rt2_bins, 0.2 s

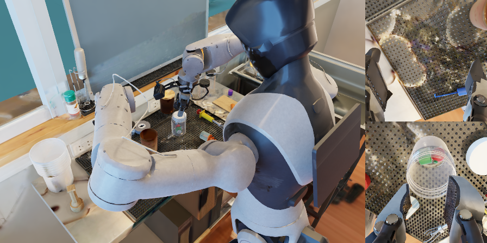R 416 -16 127, 15 14 -98, 71 -71 0, 37. L 421 280 179, 39 -18 -90, -42 -91 0, 84. Camera -282 681 903, 54 -55 -64, -71 -70 0

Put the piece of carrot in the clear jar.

0 125 116 135 128 127 128 162 128 128 128 128 128 128 76
